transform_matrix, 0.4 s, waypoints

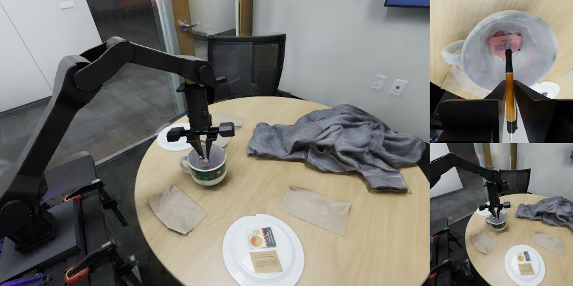R 421 9 107, -13 -33 -94, 83 -56 8, 9. Camera 239 -421 531, 35 69 -63, 86 -51 -8
matrix: 0.549 0.825 -0.133 0.421 0.762 -0.559 -0.326 0.009 -0.343 0.077 -0.936 0.107; gripper: 0.009

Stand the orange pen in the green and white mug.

matrix: 0.545 0.827 -0.140 0.421 0.762 -0.558 -0.329 0.009 -0.350 0.073 -0.934 0.084; gripper: 0.027
